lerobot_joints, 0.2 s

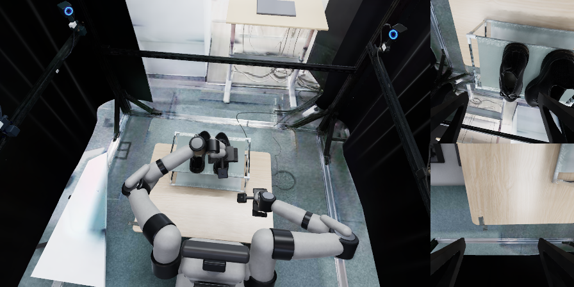R joints -53 74 -74 -141 -8 58 -56, 304 -193 251, 2 -1 -100, 100 -2 2, 89. L joints -60 36 -45 -110 -28 -29 -87, 461 -9 414, 25 -13 -96, -7 99 -15, 88. Camera -120 5 1418, 55 3 -83, 8 -100 2
{"right_j1.pos": -53.2, "right_j2.pos": 74.2, "right_j3.pos": -74.5, "right_j4.pos": -141.5, "right_j5.pos": -7.5, "right_j6.pos": 57.6, "right_j7.pos": -56.4, "right_grip.pos": 99, "left_j1.pos": -59.9, "left_j2.pos": 35.8, "left_j3.pos": -45.4, "left_j4.pos": -109.5, "left_j5.pos": -28.3, "left_j6.pos": -29.5, "left_j7.pos": -86.8, "left_grip.pos": 98}

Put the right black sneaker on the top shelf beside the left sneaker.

{"right_j1.pos": -53.2, "right_j2.pos": 74.2, "right_j3.pos": -74.5, "right_j4.pos": -141.5, "right_j5.pos": -7.5, "right_j6.pos": 57.6, "right_j7.pos": -56.4, "right_grip.pos": 99, "left_j1.pos": -61.8, "left_j2.pos": 36.2, "left_j3.pos": -47.9, "left_j4.pos": -108.1, "left_j5.pos": -27.7, "left_j6.pos": -28.9, "left_j7.pos": -86.3, "left_grip.pos": 100}
